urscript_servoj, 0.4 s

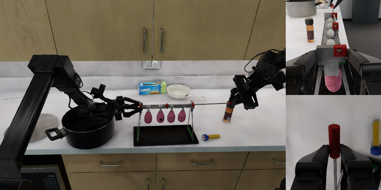R joints -12 18 21 23 23 54, 480 -371 190, 50 4 -87, -86 -3 -50, 14. L joints -4 58 -10 -98 90 140, 482 36 176, 1 -99 10, -100 -1 1, 38. Camera -189 44 591, 88 -3 -47, -3 -100 0
servoj([-0.2109, 0.3100, 0.3650, 0.4018, 0.4086, 0.9509]) # right
rq_move(203) # right
servoj([-0.0776, 1.0205, -0.1668, -1.7171, 1.5790, 2.4499]) # left
rq_move(110) # left

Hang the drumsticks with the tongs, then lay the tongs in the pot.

servoj([-0.1757, 0.3058, 0.3758, 0.3624, 0.3982, 1.0159]) # right
rq_move(255) # right
rq_move(142) # left
